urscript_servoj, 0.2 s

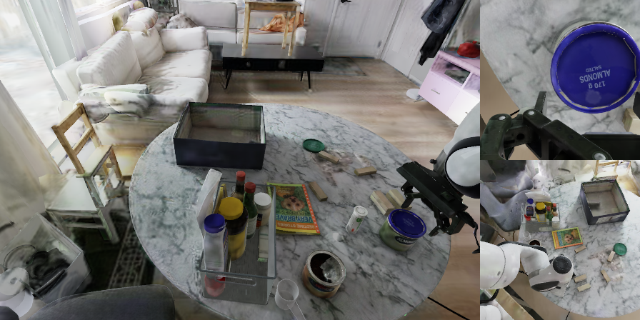R joints 12 5 -37 -151 9 156 79, 389 -192 74, 1 0 -100, 93 -38 1, 89. Camera 369 454 597, 59 -51 -63, -63 -78 5
servoj([0.2143, 0.0853, -0.6425, -2.6280, 0.1543, 2.7200, 1.3841])
rq_move(0)

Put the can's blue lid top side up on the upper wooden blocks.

servoj([0.2053, 0.1226, -0.6278, -2.6049, 0.2075, 2.7199, 1.3291])
rq_move(1)
